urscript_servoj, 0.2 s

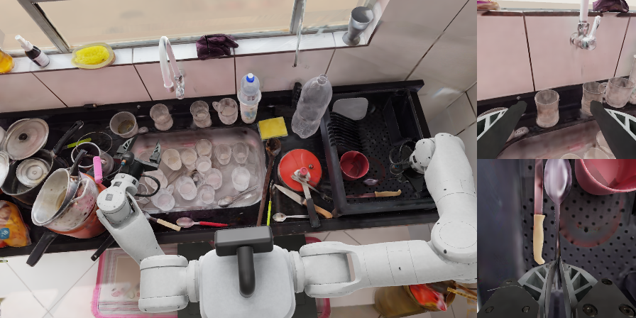R joints -89 28 59 -87 23 -20 62, 282 -565 101, 0 -1 -100, 100 3 0, 8. L joints 94 -82 -124 -128 4 49 -53, 463 296 195, 93 -27 -26, -28 -96 -1, 82. Camera -7 5 1182, 35 -1 -94, -8 -100 -1
servoj([-1.5619, 0.4955, 1.0261, -1.5168, 0.3959, -0.3405, 1.0907]) # right
rq_move(229) # right
servoj([1.6324, -1.4311, -2.1612, -2.2255, 0.0718, 0.8470, -0.9312]) # left
rq_move(0) # left

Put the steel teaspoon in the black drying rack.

servoj([-1.6328, 0.4063, 1.0428, -1.4983, 0.3236, -0.3100, 1.0261]) # right
rq_move(255) # right
